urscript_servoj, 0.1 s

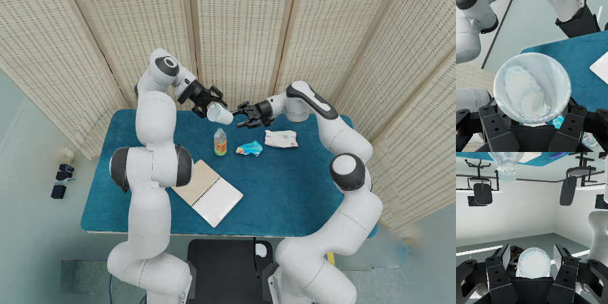R joints -40 69 63 -79 28 93 25, 612 -12 297, -43 90 0, -90 -43 1, 56. L joints -16 32 24 -78 -60 68 136, 587 62 373, -42 -75 -50, -31 64 -70, 67. Camera -86 15 1228, 50 1 -87, 3 -100 1
servoj([-0.6982, 1.2127, 1.0952, -1.3724, 0.4965, 1.6238, 0.4318]) # right
rq_move(87) # right
servoj([-0.2802, 0.5523, 0.4249, -1.3586, -1.0438, 1.1927, 2.3652]) # left
rq_move(55) # left

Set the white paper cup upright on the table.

rq_move(78) # right
servoj([-0.2799, 0.5517, 0.4261, -1.3608, -1.0441, 1.1948, 2.3647]) # left
